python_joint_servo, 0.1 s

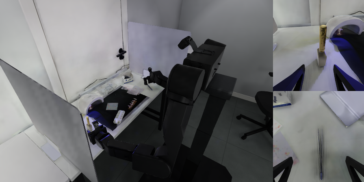R joints -10 6 5 -95 3 -36 70, 451 -300 60, 53 -33 -79, -53 -85 0, 99. L joints -2 -23 11 78 19 -25 -3, 456 367 47, 96 -18 -22, -18 -98 0, 53. Camera -128 712 760, 48 -67 -56, -81 -58 0
right.servo_j([-0.179, 0.113, 0.089, -1.655, 0.056, -0.633, 1.218])
right.gripper.move(0.099)
left.servo_j([-0.036, -0.401, 0.201, 1.362, 0.333, -0.444, -0.055])
left.gripper.move(0.053)

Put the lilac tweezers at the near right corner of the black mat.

right.servo_j([-0.179, 0.112, 0.088, -1.655, 0.057, -0.632, 1.218])
right.gripper.move(0.100)
left.servo_j([-0.034, -0.402, 0.199, 1.360, 0.334, -0.448, -0.056])
left.gripper.move(0.054)
